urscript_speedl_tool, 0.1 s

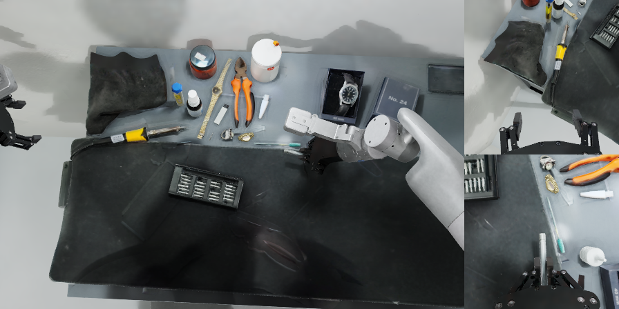R 154 1145 307, -49 86 13, 26 0 97, 8. L -391 1006 333, 51 82 27, 47 0 -88, 70. Camera 1208, 0 97 26, 100 0 0

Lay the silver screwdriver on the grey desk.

speedl(in_tool([0.092, 0.080, 0.065, 0.00, 0.00, 0.00]), a=5) # right
rq_move(255) # right
speedl(in_tool([0.000, 0.000, 0.000, 0.00, 0.00, 0.00]), a=5) # left
rq_move(0) # left
